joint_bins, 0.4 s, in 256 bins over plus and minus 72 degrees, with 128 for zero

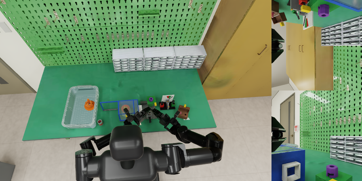R joints -12 -77 61 -111 -145 -1 37, 421 -225 229, 75 66 1, 1 0 -100, 12. L joints -24 18 -69 -95 120 -13 -2, 443 -180 229, 60 -80 -1, 1 -1 100, 12. Camera -109 -39 1425, 53 -3 -85, -8 -100 -1

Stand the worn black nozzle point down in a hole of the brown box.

128 128 128 128 128 128 127 0 128 128 128 128 128 128 128 81
